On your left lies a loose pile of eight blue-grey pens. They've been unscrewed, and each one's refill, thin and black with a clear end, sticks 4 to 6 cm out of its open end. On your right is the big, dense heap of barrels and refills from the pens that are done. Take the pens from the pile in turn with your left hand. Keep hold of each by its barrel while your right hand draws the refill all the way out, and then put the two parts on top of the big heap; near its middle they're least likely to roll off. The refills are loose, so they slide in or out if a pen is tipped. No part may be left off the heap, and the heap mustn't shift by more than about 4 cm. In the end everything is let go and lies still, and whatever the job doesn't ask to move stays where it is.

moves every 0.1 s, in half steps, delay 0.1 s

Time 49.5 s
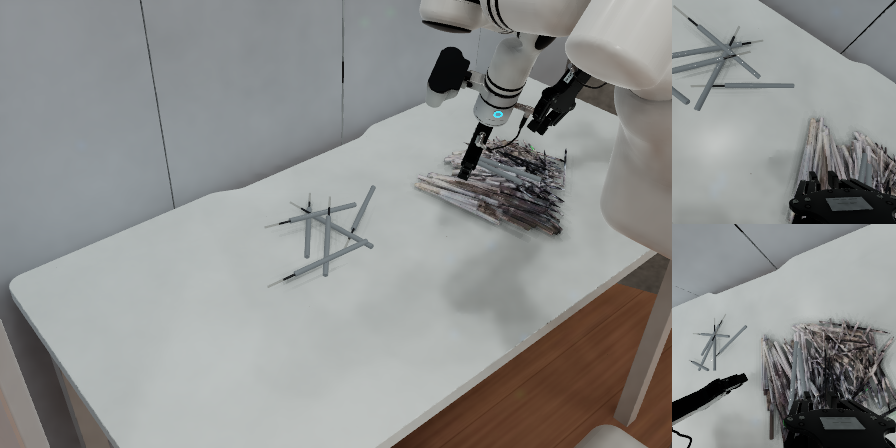C538 R592670536447583484566552555026e678578526 L554676510487594530534476591019e534574449

R500496496 L439500459492474495500
L437502457492472497500
L441502458492472497500
L441502458492474495500
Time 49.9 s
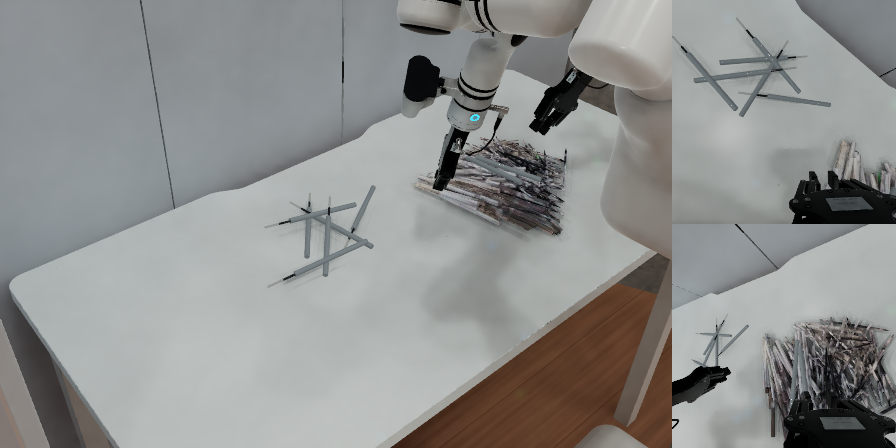C538 R592669535447583483565553554026e679578525 L542676502484596522515480597019e527573445

L441504458492474495500
L439506457492472495500
L439506457492472495500
L439506457490472497500
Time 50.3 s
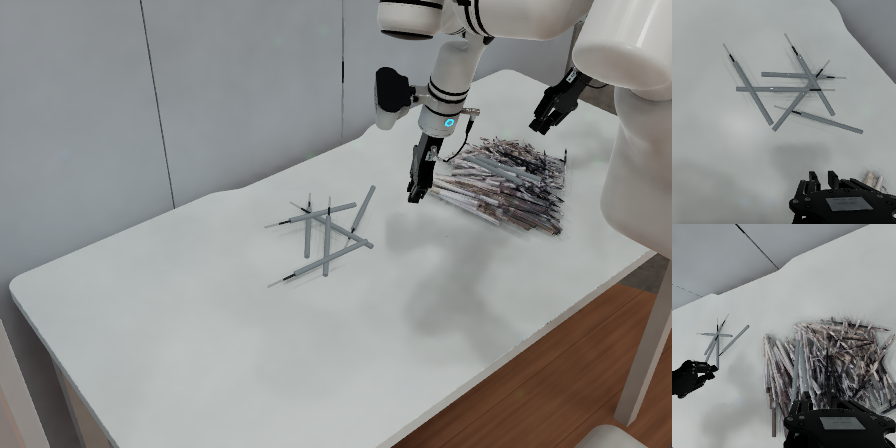C538 R592669535447583483565553554026e679578525 L531677494484598514496485599019e522573440

L439508457490472497500
L443510458492474495500
L443512458492474495500
L464508473496482498500
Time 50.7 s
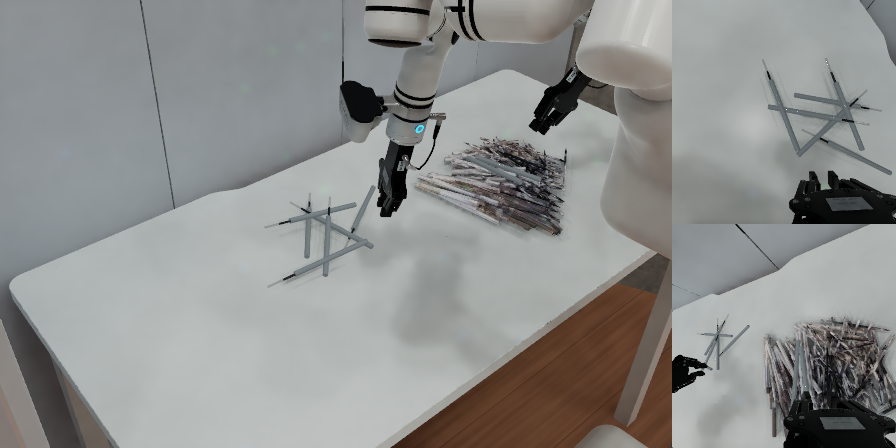C538 R592669535447583483565553554026e679578525 L519679485484599505478491597019e518573436

L472510478496486498500
L472514476494486498500
L468514474494484498500
L485510483496490498500
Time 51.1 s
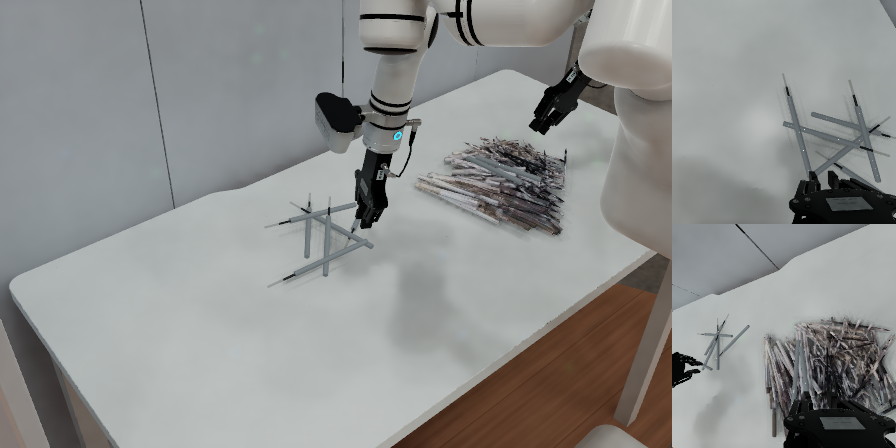C538 R592669535447583483565553554026e679578525 L512681481485599501468495595019e517574434

L489510487496488498500
L491512487496488498500
L493512487496490498500
L497510490498490498500
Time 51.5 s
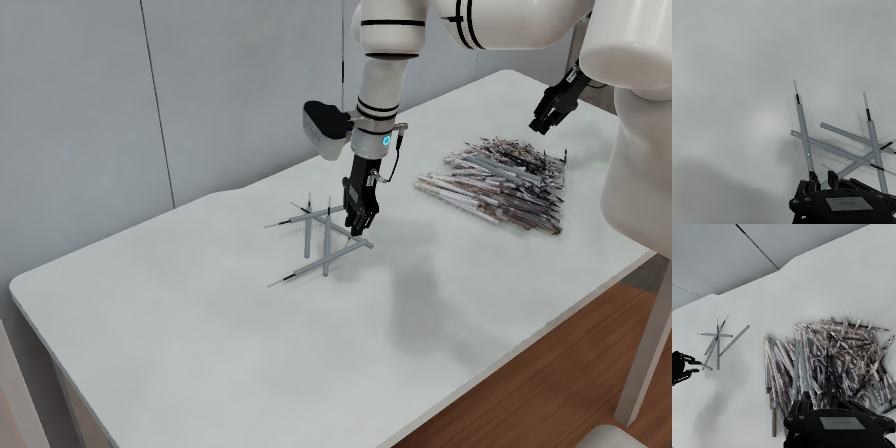C538 R592669535447583483565553554026e679578525 L509682479486599497461497592019e518576434

L495510492498490498500
L495512492496490498500
L497512490494488498500
L502508494496490498500
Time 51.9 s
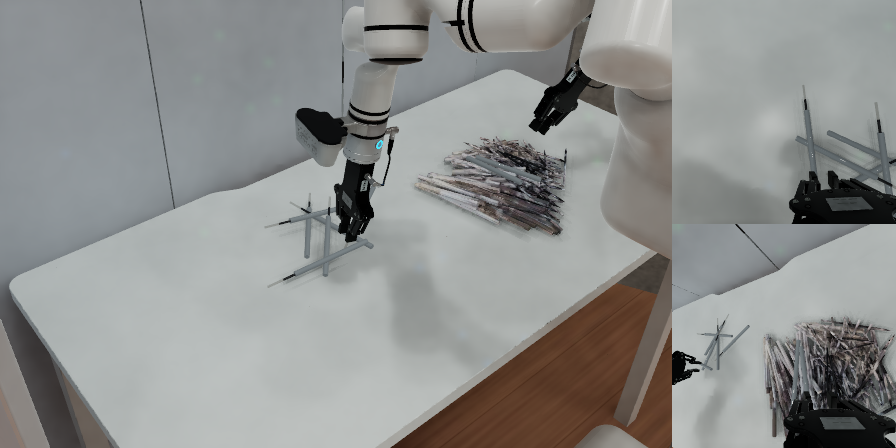C538 R592669535447583483565553554026e679578525 L507684477487599494453499588019e519577435

L504504498
L506502500
L504502500
L504502500
